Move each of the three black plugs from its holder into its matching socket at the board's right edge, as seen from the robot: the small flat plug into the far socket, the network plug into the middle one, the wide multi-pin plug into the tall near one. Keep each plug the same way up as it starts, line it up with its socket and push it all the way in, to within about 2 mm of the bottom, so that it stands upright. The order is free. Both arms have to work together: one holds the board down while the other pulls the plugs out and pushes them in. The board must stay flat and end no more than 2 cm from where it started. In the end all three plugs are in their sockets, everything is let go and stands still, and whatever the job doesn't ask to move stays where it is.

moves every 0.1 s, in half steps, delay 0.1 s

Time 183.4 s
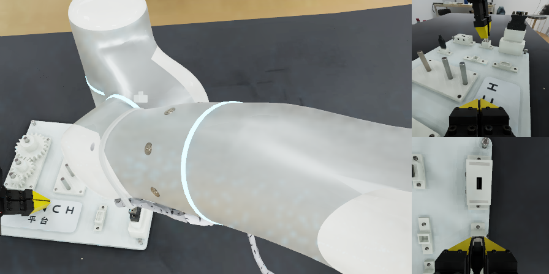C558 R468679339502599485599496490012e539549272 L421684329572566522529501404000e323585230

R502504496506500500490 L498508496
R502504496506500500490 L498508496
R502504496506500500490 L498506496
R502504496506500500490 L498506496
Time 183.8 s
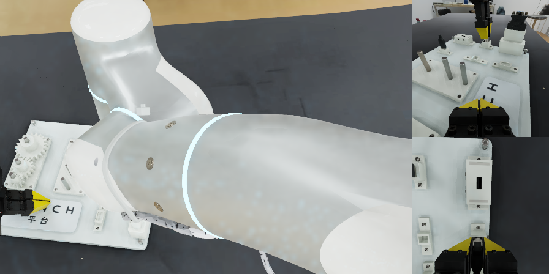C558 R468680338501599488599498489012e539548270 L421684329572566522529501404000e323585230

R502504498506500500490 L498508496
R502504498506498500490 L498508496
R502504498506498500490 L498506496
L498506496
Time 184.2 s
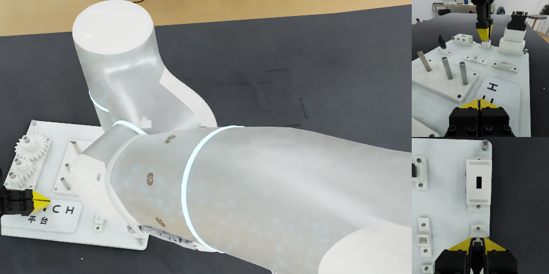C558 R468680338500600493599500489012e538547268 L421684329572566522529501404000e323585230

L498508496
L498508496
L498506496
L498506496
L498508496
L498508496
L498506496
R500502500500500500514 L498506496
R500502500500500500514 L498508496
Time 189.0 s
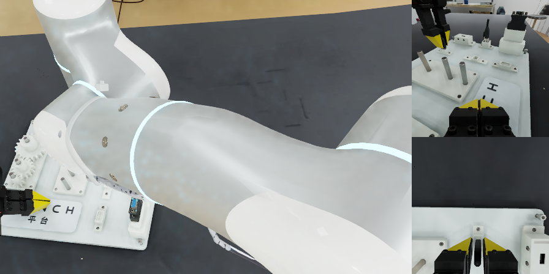C558 R451682362499600500599501489010e527565278 L421684329572566522529501404000e323585230

R500500500500500500495 L498508496
R498500500500500500495 L498508496
R500500500500500500495 L498506496
R498496502 L498506496
R498496502 L498508496
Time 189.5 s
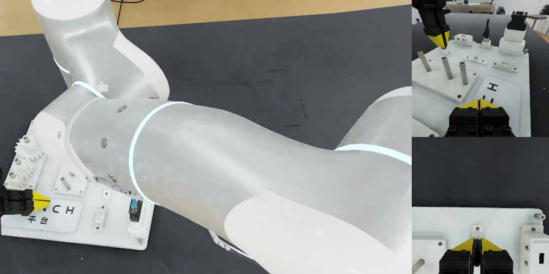C558 R451682362500600500599500489006e527565278 L421684329572566522528501404000e323585230

R498492502 L498508496
R498492502 L498506496
R498488502 L498506496
R498486502 L498508496
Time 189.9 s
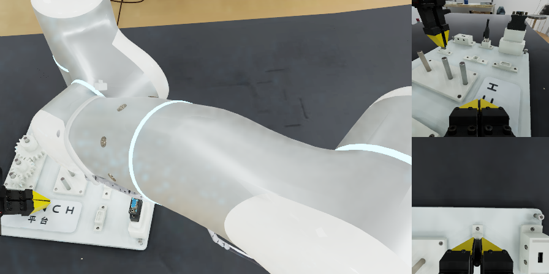C558 R451681363500600500599500489006e527564278 L421684329572566522528501404000e323585230

R498486502 L498508496
R498486502 L498506496
R498484502 L498506496
R498482502 L498508496
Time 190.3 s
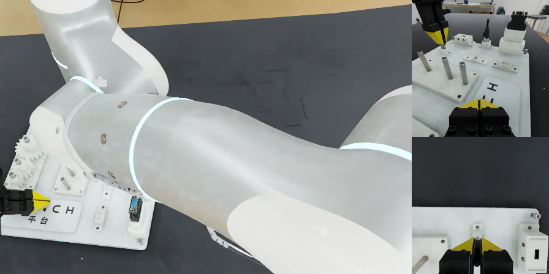C558 R451679363500600500599500489006e528564278 L421684329572566522528501404000e323585230

R506474498498500498495 L498508496
R514466497494500498495 L498506496
R537468492492500495495 L498506496
R551476491492500495495 L498508496
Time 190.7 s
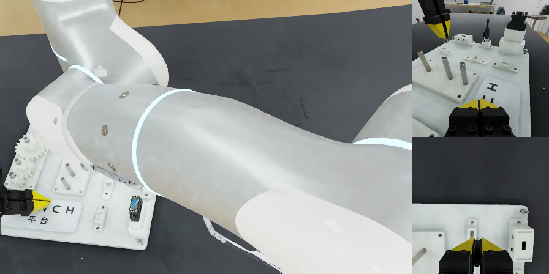C558 R455675361502600496599497489006e530561278 L421684329572566522528501404000e323585230

R557488488490500493495 L498508496
R545494491492500495495 L498506496
R534498494492500495495 L498506496
R534502494492500493495 L498508496
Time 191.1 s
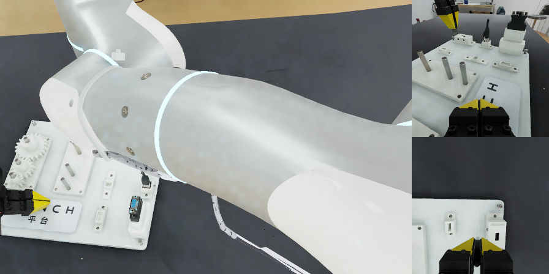C558 R463673359506599491599493490006e534558278 L421684329572566522528501404000e323585230

R528504498494500496495 L498508496
R522500499494500498495 L498506496
R520502497494502498495 L498506496
R512500501 L498508496
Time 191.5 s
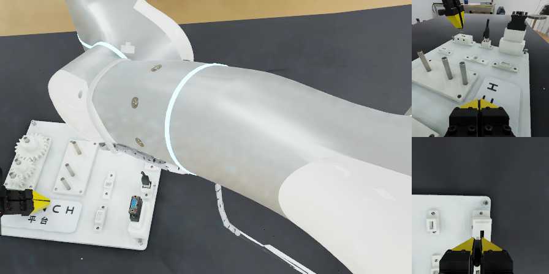C558 R469674358510599486599489490006e536558280 L421684329572566522528501404000e323585230

R506504500496500498495 L498508496
R506508498 L498506496
R502512500496500498495 L498506496
R500510498 L498508496
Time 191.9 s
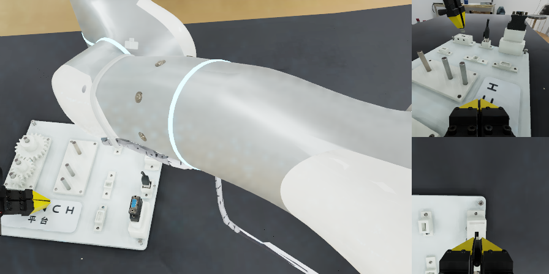C558 R470675357511598484599487490006e536559281 L421684329572566522528501404000e323585230

R496510500 L498508496
R496506500 L498506496
R498502500 L498506496
L498508496
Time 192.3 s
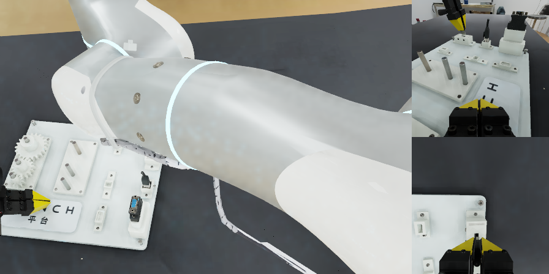C558 R470676357512598483599487490006e536560281 L421684329572566522528501404000e323585230

L498508496
L498506496
L498506496
L498508496
L498508496
R500502500 L498506496
R502502498 L498506496
R502502498 L498508496
R502504498 L498508496
L498506496
R500504500 L498506496
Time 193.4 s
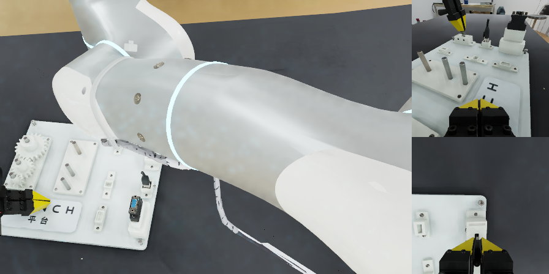C558 R470677357511598483599487490006e536560281 L421684329572566522528501404000e323585230

R500504500 L498508496
R500506500 L498508496
L498506496
L498506496
L498508496
R498502502 L498508496
L498506496
L498506496
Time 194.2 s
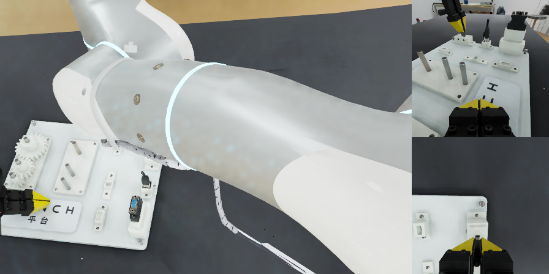C558 R469677358511598483599487490006e536560281 L421684329572566522528501404000e323585230

R500502502 L498508496
R500502502502500500495 L498508496
R500502500504500502495 L498506496
R502502500 L498506496
R502500498506500502495 L498508496
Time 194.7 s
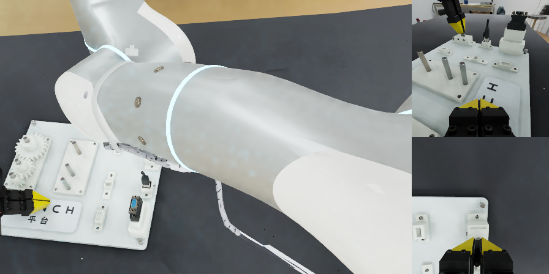C558 R469678358510598484599488490006e536560281 L421684329572566522529501404000e323585230

R502500498506500504495 L498508496
R504500496506500504495 L498506496
R504502496506500502495 L498506496
R504502496506500502495 L498508496
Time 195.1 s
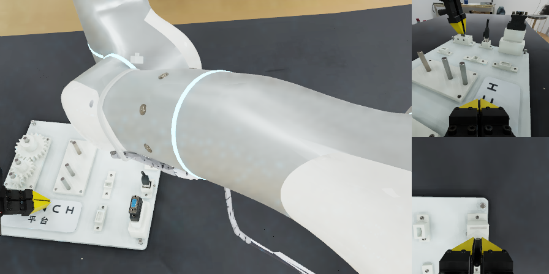C558 R470679358508599488599491490006e537558280 L421684329572566522529501404000e323585230

R504504496506500502495 L498508496
R504504496504500502495 L498506496
R504504496504500502495 L498506496
R504506496506500504495 L498508496
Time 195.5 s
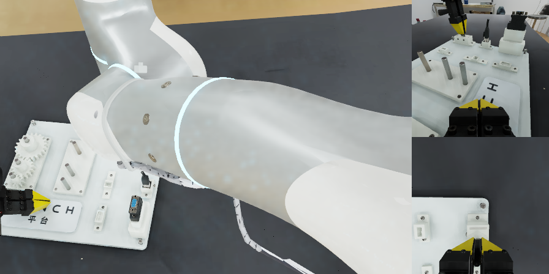C558 R470679358506599491599493490006e537556278 L421684329572566522529501404000e323585230

R504506496506500504495 L498508496
R504504496 L498506496
R502504498504500502495 L498506496
L498508496
